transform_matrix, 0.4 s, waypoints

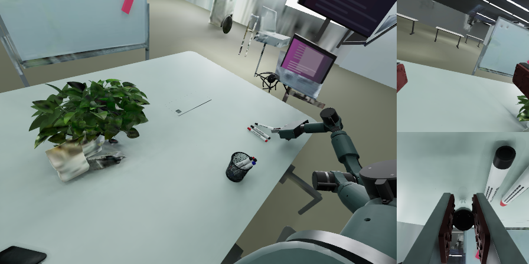R 532 -888 47, 71 4 -70, -7 100 0, 12. L 593 425 356, 100 1 3, 0 -95 32, 86. Base. Head -37 49. Camera 247 -32 662, 51 -52 -69, -58 -80 18
right matrix: -0.700 -0.065 0.711 0.532 -0.048 0.998 0.044 -0.888 -0.712 -0.004 -0.702 0.047; gripper: 0.012
left matrix: -0.027 0.003 1.000 0.593 0.317 -0.948 0.012 0.425 0.948 0.317 0.025 0.356; gripper: 0.086
base: 0.000 0.000 0.000
head: -0.650 0.851

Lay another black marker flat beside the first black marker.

right matrix: -0.700 -0.065 0.711 0.528 -0.048 0.998 0.044 -0.888 -0.712 -0.004 -0.702 0.026; gripper: 0.000
left matrix: -0.029 0.003 1.000 0.593 0.317 -0.948 0.012 0.425 0.948 0.317 0.026 0.356
head: -0.649 0.851
